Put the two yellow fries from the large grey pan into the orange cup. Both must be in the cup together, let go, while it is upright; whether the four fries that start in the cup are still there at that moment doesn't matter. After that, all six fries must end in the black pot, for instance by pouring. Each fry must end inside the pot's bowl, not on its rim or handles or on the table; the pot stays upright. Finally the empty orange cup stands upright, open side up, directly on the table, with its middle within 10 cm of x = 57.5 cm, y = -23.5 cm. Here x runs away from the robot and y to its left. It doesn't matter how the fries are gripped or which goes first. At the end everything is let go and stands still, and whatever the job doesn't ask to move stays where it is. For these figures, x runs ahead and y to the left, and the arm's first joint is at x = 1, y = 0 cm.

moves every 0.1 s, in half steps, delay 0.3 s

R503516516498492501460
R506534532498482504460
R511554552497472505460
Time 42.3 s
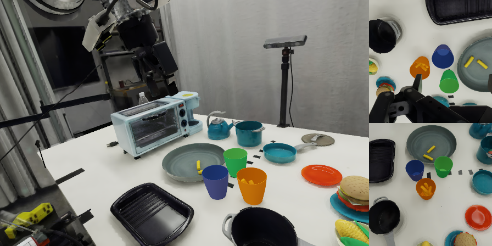C519 R486523360521598503443510582088e383421290

R518568566495466507460
R522570574497464508460
R527570577497464508470
R530570580497462508479
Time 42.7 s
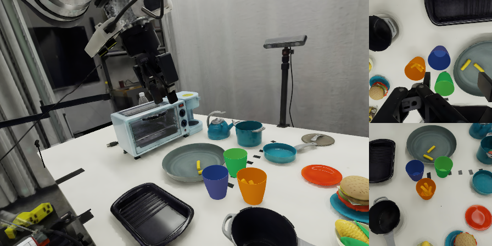C519 R485528363520598503437510577063e386421292

R530568577497464508488
R532568579497462508500
R531570581497462508500
R530568580498462507500
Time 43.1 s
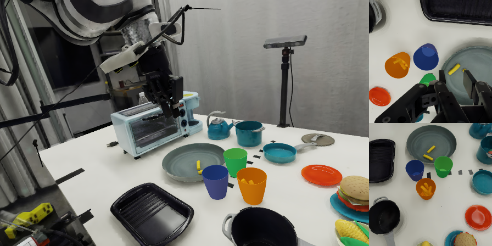C519 R486538372515599503424510564029e396421301

R531570581498462507500
R530570583498462507500
R529568581498464507500
R530570583497462508500
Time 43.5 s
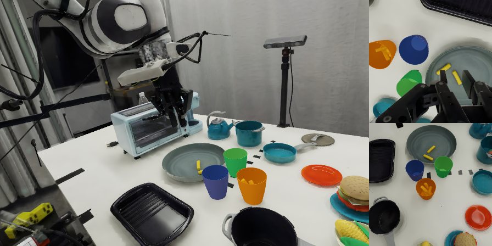C519 R489548382511599503413508550028e406424311

R528572584498462510500
R529572581499462508500
R527576577498464510500
R528578574497464508500
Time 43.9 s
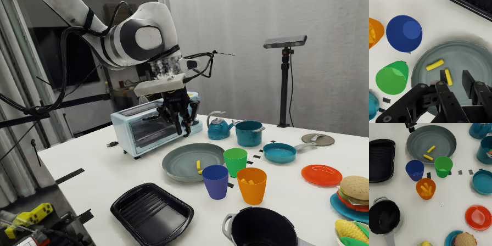C519 R491559391507600502406506533028e415430320

R526580570497464508500
R524584564498472507500
R523582554500482506500
R524574546500488503500
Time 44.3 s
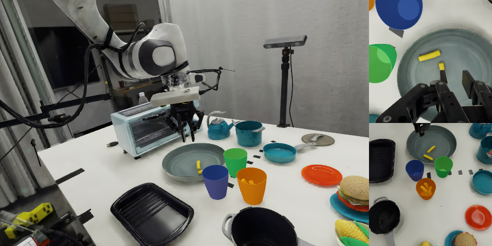C519 R493570400503600501401503516028e423437329

R524562540501492502500
R522542534502494499500
R519534528
R517528522
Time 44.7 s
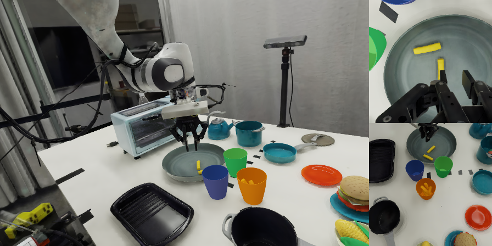C519 R494582407500600500400500507028e430446336

R516524518
R514522517
R514520517
R513520515
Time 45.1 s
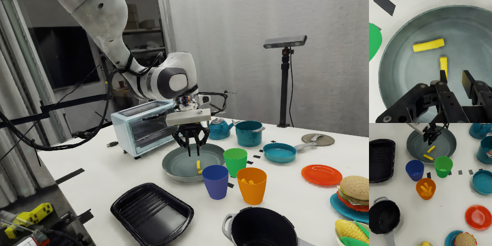C519 R494588409499600500400499507028e433450339

R515520514
R515518514
R513512512
R513506512
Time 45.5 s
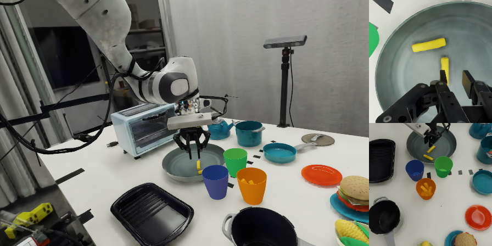C519 R495591410499600500400499507028e434452341

R513500512
R513498512
R512498511
R512498511
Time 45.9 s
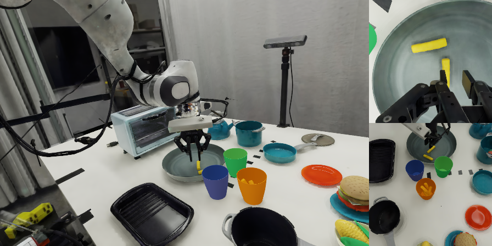C519 R495593410499600500400499507028e435454341

R509500508
R507500505
R504500502
hold
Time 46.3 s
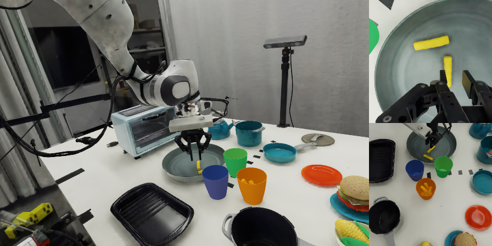C519 R496593411500600501400500506028e435454341

hold
hold
hold
R500508500
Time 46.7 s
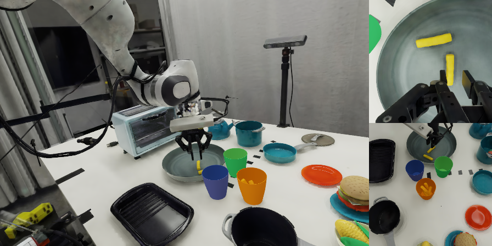C519 R496593411500600501400500505028e435455342

R500516500500498500500
R500524500
R501526502
R501526502
R504524502500498500500
R504520502
R504518502
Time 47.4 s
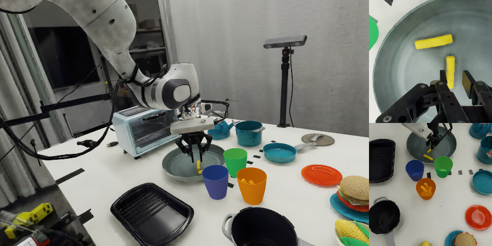C519 R496596411500600501400500504028e436456342

R504516502
R503510500
R503506500
hold
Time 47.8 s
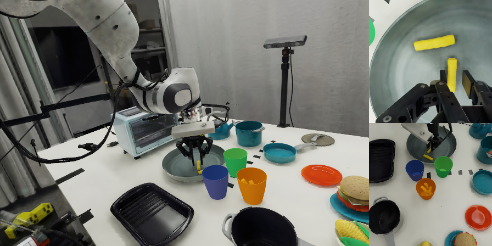C519 R496599411500600501400500504028e437458343

hold
hold
R502500499500500500472
R502500499500500500472
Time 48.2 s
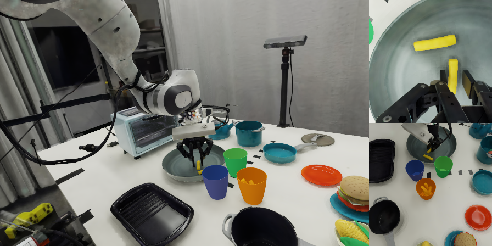C519 R496600412500600501400500504028e437459344

R502500499500500500474
R502502499500500500484
R502502499500500500491
R502502499500500500491
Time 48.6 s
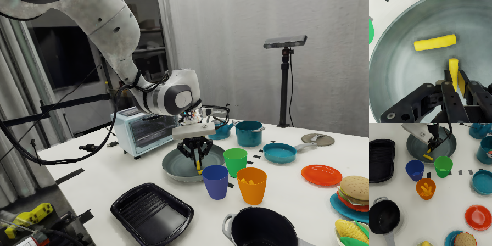C519 R496600412500600501400500504012e437459344

R502476499500500500491
R500452500
R503408492499510498491
R504368480496518498491
R518354447492534497491
R527354421490546495491
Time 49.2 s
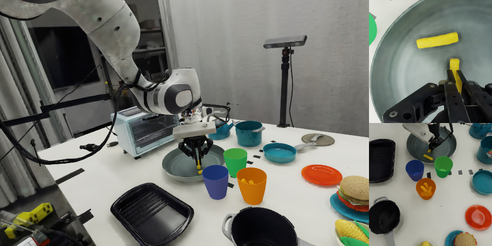C519 R498598412501600502400501504009e437458343

R531394401490548495491
R527432394490546495491
R523462395492542497491
R504480422493530498491
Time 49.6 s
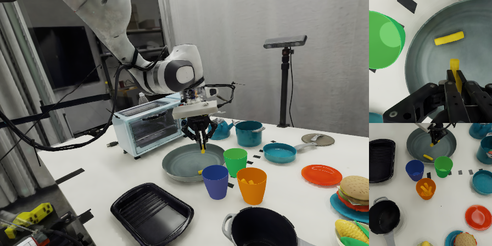C519 R505581409505600500401505517009e433450339

R506486425493530498491
R514486424495532497491
R524486415495536497491
R515484432496528498491
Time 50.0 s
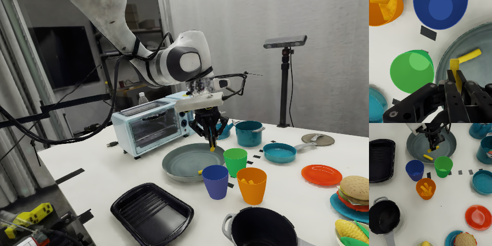C519 R512575396507600496406508533009e432446335

R518486429496530495491
R519486428496532495491
R525486417496536495491
R516486436497528497491
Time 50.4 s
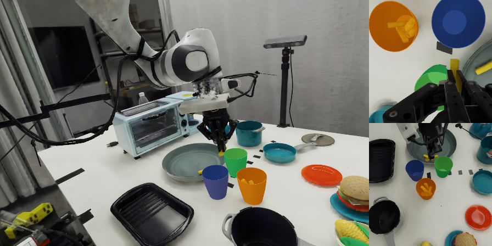C519 R518575386509599493411511545009e432446333

R517492435497526497491
R515496439497524497491
R515498439497524497491
R517500443499522498491
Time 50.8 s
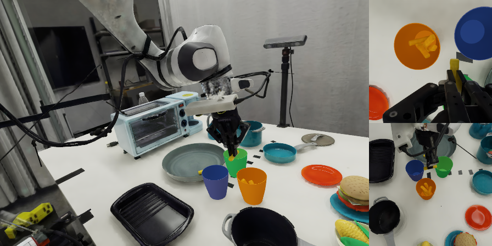C519 R525575376510599489418515555009e434445332

R512502455499518498491
R505510466499512498491
R502516475500510500491
R500518482500508500491
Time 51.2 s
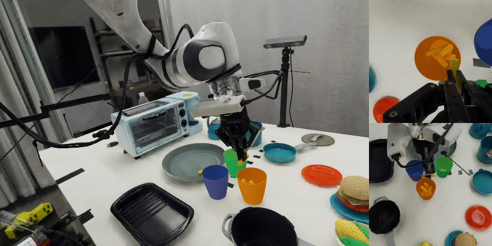C519 R529575368511599487423517562009e435445330

R501518483500506500491
R501516486502506499491
R501514486
R502514485
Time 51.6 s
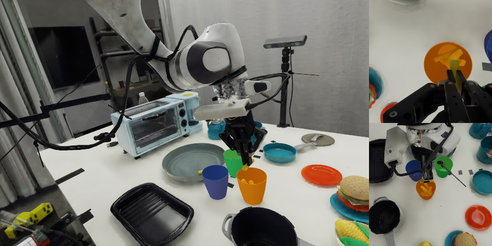C519 R531576364511598486425517564009e436446330

R499510487
R496508490
R495504494
R495502497
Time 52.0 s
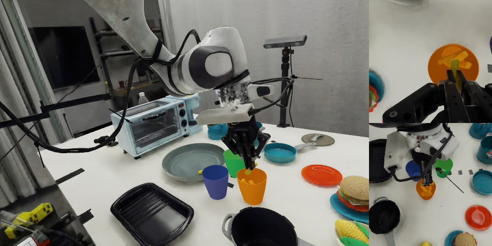C519 R532579363511598486425517564009e437447330

R493500498
R493500498
R493500498
R493500498
R493500498
R494498500
R493498501
R494496502
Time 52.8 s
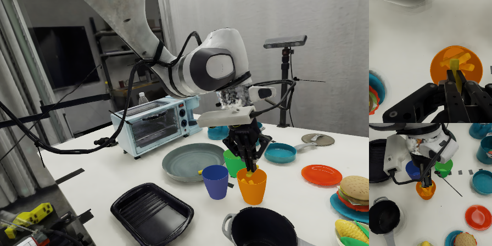C519 R533579362511598486426518565009e438448330

R496496501
R496494501
R497494500
R497494500
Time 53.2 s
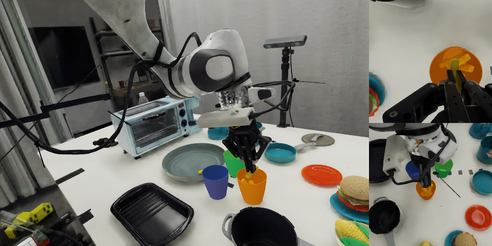C519 R532580362511598486426517565009e438448330

R499496498
hold
hold
hold
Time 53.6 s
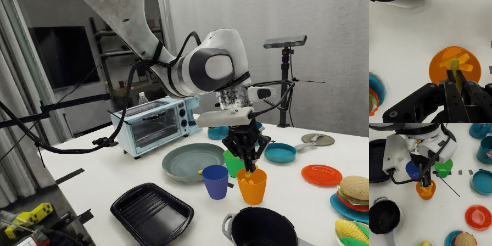C519 R532579362511598487427517566009e438447329

hold
R500508500
R498516501
R501524502
R503528503
R505532503
R508534503
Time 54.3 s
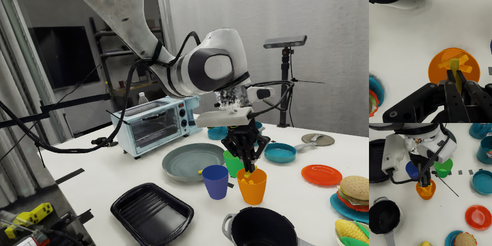C519 R531580362511599487426517566009e437447329

R511534504
R511532504
R511530504
R512524505
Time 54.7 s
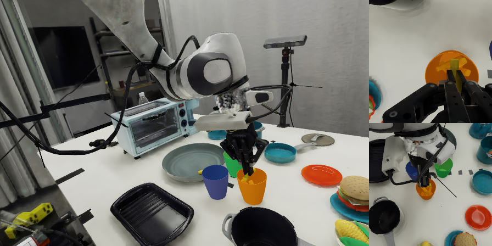C519 R530582362510599487426517565009e438448330

R512520505
R512516505
R512516505
R512514505
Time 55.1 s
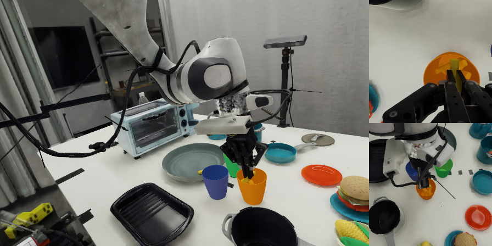C519 R530584361510599487426517565009e439449330

R512514505
R511510504
R511506504
R508502503
R504498502
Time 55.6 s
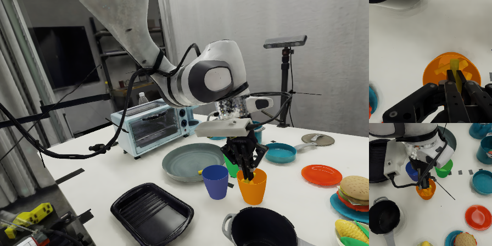C519 R530586362511599487426517566009e439449331

hold
hold
R497498497
R497498497
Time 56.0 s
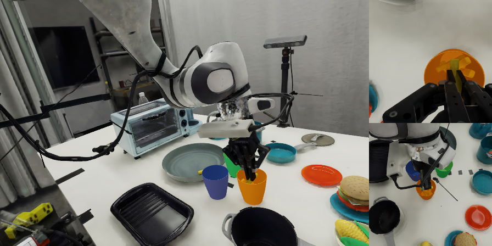C519 R532586362511598487426517565009e440451331

R497498497
R496498498
R496498498
R496498498
R496498498
R496496498498500501519
R496496498498500501519
R496494498498500501518
R497492500498500501510
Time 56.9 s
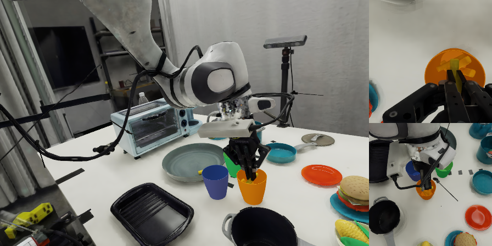C519 R532586362511598487426517566009e440451331

R494468505
R491446511500502500500
R474430534503516500500
R454422554504530499500
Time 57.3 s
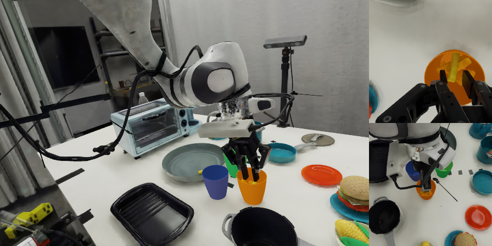C519 R532586362511598486426517566028e440450331

R439438570506540500500
R430456577506544500500
R442476556503534500500
R444488552503534500500
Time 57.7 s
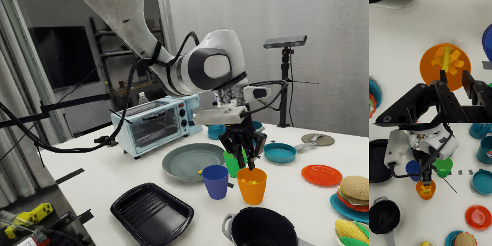C519 R529578367509599487432516572028e437447331

R443494550503538500500
R453496541503532500500
R449496548503534500500
R445496553503538500500
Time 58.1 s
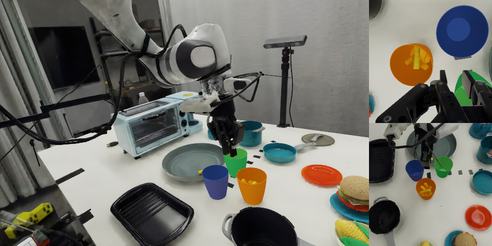C519 R521574378507599488447514584028e432445333

R453496544503532500500
R453506549503534500500
R451516553504538499500
R460518543503532500500
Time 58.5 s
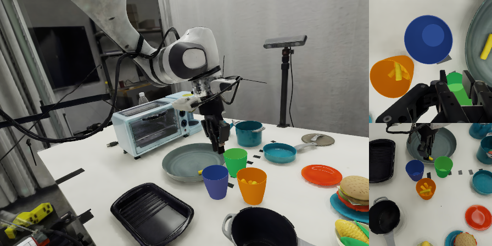C519 R513575386504599489463512592028e429445336

R466540537502524499500
R474554531500518500500
R481562527502514499500
R487562527503512497500
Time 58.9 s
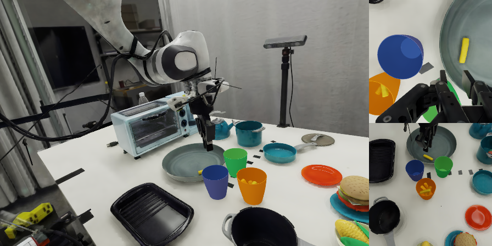C519 R506576394502599490478510597028e427445338

R497548524503508497500
R501540520502506496500
R505534517
R506532516
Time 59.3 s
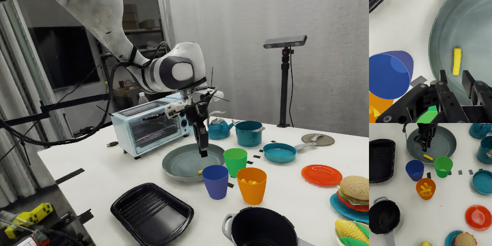C519 R502583396501599490485510598028e427448342

R506532516
R506532516
R506532516
R506532516
